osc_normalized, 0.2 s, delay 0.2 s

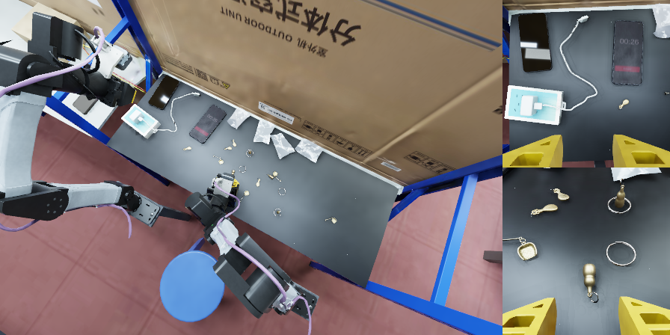R 236 40 36, 87 18 -46, 20 -98 -1, 33. L 275 350 322, 49 -2 -87, -3 -100 0, 26. Camera 108 -114 847, 25 12 -96, 47 -88 1

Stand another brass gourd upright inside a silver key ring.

[0.066, 0.006, -0.017, -0.009, 0.004, -0.003, 0.49, 0.000, 0.000, 0.000, 0.000, 0.000, 0.000, 0.44]
